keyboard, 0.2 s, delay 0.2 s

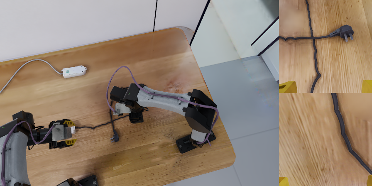R -14 844 229, 3 100 -1, -8 1 100, 67. L -282 752 115, 73 65 21, 20 10 -98, 55. Camera 942, 0 93 37, 100 0 0

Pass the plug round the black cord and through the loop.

R> d8 f1 w10 e24 L> d29 f13 s4 i3 e12 j10 x1
